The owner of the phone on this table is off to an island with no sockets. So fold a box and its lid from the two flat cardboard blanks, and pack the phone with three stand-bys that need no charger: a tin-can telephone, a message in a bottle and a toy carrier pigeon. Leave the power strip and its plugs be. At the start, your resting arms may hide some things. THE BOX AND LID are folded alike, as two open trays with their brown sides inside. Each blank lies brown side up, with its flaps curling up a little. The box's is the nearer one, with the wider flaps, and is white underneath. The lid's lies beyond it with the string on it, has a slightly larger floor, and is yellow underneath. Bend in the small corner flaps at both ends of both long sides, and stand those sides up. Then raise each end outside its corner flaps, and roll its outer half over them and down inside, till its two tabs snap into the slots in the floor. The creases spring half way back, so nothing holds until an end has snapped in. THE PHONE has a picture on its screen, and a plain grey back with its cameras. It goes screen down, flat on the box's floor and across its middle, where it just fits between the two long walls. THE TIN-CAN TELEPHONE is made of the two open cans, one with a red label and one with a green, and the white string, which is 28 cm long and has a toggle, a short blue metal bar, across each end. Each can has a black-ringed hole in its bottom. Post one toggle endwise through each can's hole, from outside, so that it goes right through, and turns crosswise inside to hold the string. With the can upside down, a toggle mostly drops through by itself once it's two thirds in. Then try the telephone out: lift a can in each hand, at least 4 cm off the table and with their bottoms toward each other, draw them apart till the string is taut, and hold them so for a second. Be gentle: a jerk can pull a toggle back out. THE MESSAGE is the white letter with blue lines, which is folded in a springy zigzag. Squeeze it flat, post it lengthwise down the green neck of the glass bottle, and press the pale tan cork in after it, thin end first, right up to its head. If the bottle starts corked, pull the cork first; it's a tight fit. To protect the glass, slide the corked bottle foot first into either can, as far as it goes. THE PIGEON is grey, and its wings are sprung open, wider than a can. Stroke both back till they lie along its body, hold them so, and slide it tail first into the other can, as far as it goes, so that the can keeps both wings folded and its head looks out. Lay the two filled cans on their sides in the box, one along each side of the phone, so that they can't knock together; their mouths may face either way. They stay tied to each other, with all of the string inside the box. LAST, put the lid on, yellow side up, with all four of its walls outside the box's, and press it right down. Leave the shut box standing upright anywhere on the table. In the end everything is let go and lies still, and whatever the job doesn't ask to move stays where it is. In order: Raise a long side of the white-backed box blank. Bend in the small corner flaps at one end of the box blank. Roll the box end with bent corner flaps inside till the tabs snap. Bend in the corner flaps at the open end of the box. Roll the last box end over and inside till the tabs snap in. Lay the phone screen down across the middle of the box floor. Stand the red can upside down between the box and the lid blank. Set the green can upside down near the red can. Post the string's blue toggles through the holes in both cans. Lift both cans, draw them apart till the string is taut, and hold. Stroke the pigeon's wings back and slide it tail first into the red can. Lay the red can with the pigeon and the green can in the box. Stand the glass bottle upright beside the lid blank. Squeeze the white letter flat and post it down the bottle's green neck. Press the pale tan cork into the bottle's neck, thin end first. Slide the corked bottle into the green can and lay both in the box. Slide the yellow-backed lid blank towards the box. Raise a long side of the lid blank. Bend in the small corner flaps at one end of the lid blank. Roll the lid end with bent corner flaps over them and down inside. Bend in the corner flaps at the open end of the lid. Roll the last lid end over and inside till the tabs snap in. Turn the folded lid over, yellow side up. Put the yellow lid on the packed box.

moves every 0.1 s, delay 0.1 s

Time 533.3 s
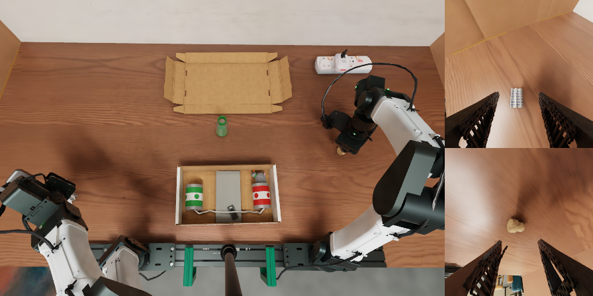C572 R602685317525597495561489579058 L379674278434565539550498587066

R495486507500475495500 L501547489496496495500
R496486507500478496500 L501539490497496496500
R496486507499477496500 L500526491497496496500
R495486507499475495500 L500516491497496496500
R494487507498472494500 L499509493498497497500
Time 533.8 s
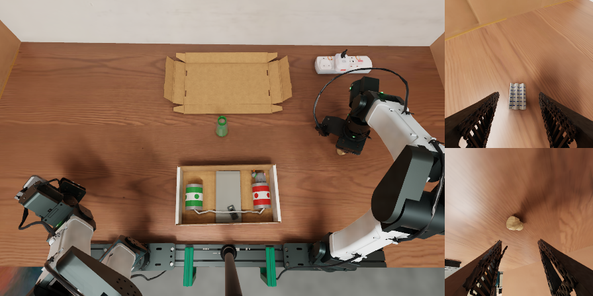C572 R601685317532595497540490591058 L380685277435567537549499587066

R494487507497471494500 L499507493498497498500
R495490507497471494500 L499507493498497498500
R495492507497470493500 L499507493498497498500
R496496505498477495500 L499507493498497498500
R496499505498483497500 L499507493498497498500
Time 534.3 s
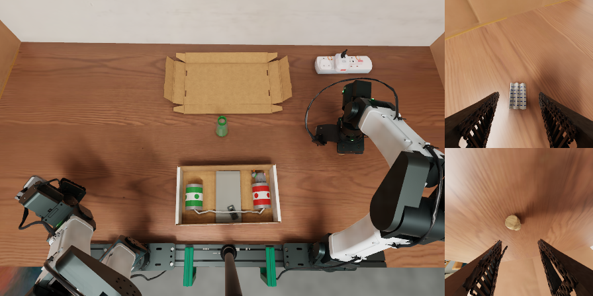C572 R600686317540592503505494600058 L380685277435567537548499587066

R496499506500489499500 L499507494498497498500
R495500507501492500500 L499506495499498498500
R495501506501493500500 L500503497
R495503506501494500500 L500502498
R495504505501494500500
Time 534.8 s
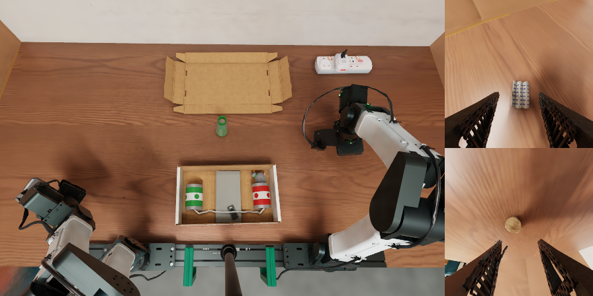C572 R601687317541591505498495600058 L380687275435568534547500588066

R495503505500495501500
R494501505500495501500
R495499506500496501500
R495499506500496502500
R495499505500497502500
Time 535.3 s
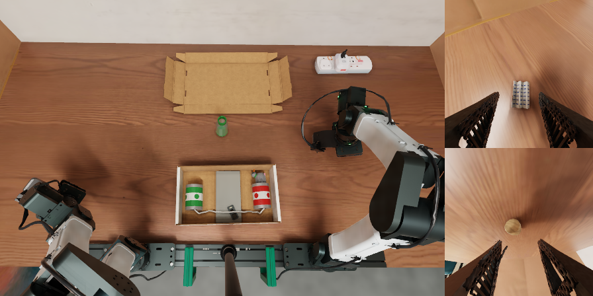C572 R601689317542591506496495600058 L380687275435568534546500589066

R494500505501497502500
R495499506501497502500
R495499505501497502500
R495499506501497502500
R495499506501497502500
R495499506501497502500
R495499506501497502500
R495499506501497502500
R495499505501497502500
R495499505
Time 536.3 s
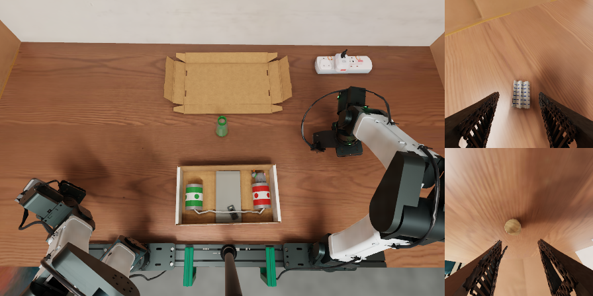C572 R601689318542590507495495600058 L380687275435568534546500589066

R496499504
R496499504
R496499504
R496499504
R496499504
R497499503
R498499503
R498499503
